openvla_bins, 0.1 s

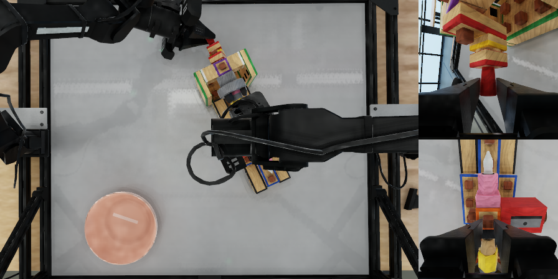R 107 3 573, 1 3 100, -90 43 -1, 13. L -1 -239 635, 90 13 42, -44 22 87, 18. Camera 716, -1 -1 -100

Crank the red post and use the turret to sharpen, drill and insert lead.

128 128 128 124 130 128 0 131 126 125 128 128 128 0
